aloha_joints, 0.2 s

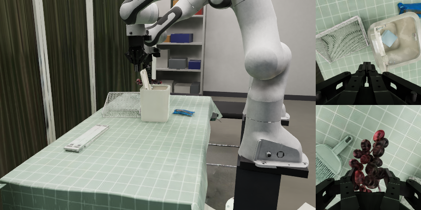R joints 0 27 -7 -103 0 125 98, 628 -324 151, -9 -5 -99, -53 85 1, 48. L joints -16 23 -13 -95 5 115 21, 584 -51 258, -2 0 -100, -99 11 2, 2. Camera 59 1199 446, 31 -91 -27, -95 -32 0
[-0.276, 0.396, -0.235, -1.650, 0.093, 2.011, 0.365, 0.02, 0.001, 0.477, -0.114, -1.793, -0.008, 2.183, 1.708, 0.57]

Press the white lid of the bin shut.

[-0.300, 0.343, -0.238, -1.762, 0.090, 2.090, 0.278, 0.00, 0.001, 0.477, -0.114, -1.793, -0.008, 2.183, 1.708, 0.45]
